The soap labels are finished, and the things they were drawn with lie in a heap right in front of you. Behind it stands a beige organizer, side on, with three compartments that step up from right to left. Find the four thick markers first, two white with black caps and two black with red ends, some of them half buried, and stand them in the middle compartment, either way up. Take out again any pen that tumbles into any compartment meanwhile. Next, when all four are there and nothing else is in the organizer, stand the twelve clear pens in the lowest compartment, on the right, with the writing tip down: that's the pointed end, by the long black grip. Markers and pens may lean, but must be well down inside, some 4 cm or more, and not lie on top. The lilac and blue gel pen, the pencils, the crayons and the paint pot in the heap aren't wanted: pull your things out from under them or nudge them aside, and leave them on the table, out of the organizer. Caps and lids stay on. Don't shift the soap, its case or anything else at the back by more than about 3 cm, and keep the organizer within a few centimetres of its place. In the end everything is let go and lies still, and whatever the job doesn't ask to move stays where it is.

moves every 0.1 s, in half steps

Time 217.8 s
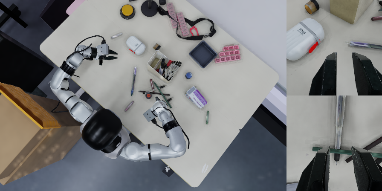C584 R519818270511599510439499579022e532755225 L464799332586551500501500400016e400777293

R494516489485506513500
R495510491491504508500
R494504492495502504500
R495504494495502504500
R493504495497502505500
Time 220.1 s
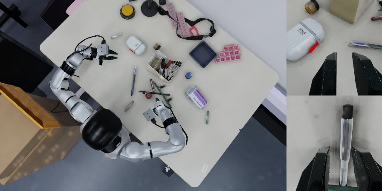C584 R518832268504600501442502582016e531763230 L464799332586551500501500400016e400777293

R503500503500498497477
R501500502502498499490
R501500502502498499492
R501500502502500499492
R501500502500500500492
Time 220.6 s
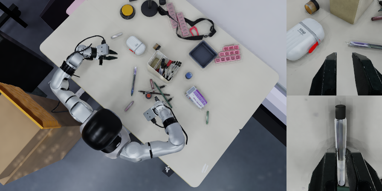C584 R518832269505600502442502581009e531762230 L464799332586551500501500400016e400777293

R495484497492500509492
R487468490484500521492
R468466480485500523492
R454474473493502516492
R445482468496500508492
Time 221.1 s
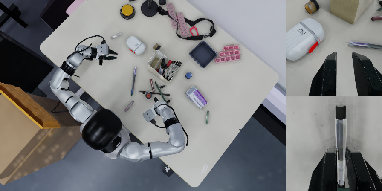C584 R514827265496600495442502581008e531760229 L464799332586551500501500400016e400777293

R447486471
R458488478
R464470478e503496482
R464450478e503488479
R472460485
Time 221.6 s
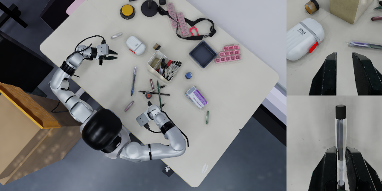C584 R506822260496600495442502581008e532759226 L464799332586551500501500400016e400777293

R481480493
R490494498
R493496498
R493496498
R496498498
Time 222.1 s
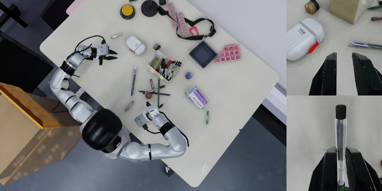C584 R505820260495600495442502581008e532758225 L464799332586551500501500400016e400777293

R497498500
hold
hold
hold
hold
R504514492
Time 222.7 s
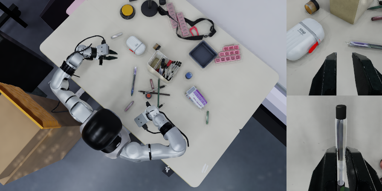C584 R505820259495600494442502581008e532758225 L464799332586551500501500400016e400777293

R506528482
R509516477503504503492
R509496480502506506492
R494466505506516516492
R475446529507522528492
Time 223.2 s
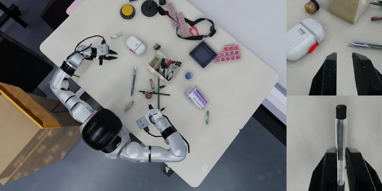C584 R506819257489599496448497585008e532757220 L464799332586551500501500400016e400777293

R473434549510530534492
R478434555508534535492
R484436560508534535492
R490436560508534532492
R495438563508534532492
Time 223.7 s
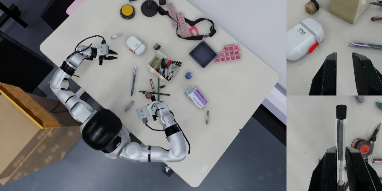C584 R502805269466594508471482594008e532754221 L464799332586551500501500400016e400777293

R498440564508534532492
R505444566510534534492
R509444568510536534492
R514446567510536534492
R516448567510536534492e500514518
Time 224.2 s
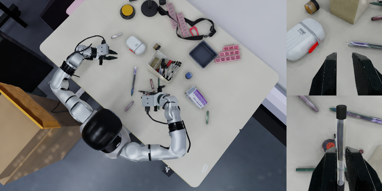C584 R502795282449583523501474596008e532754225 L464799332586551500501500400016e400777293

R521450566511536532492e500516518
R524450563511536532492
R527452561511536532492
R529456559510536534492
R532462554510536534492
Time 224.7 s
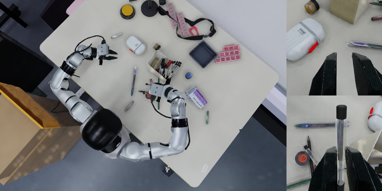C584 R507786295439567542532472591008e531757228 L464799332586551500501500400016e400777293

R533464553510536534492
R535466549511534532492
R535468546511534532492
R537470542511536532492
R536472537510536534492
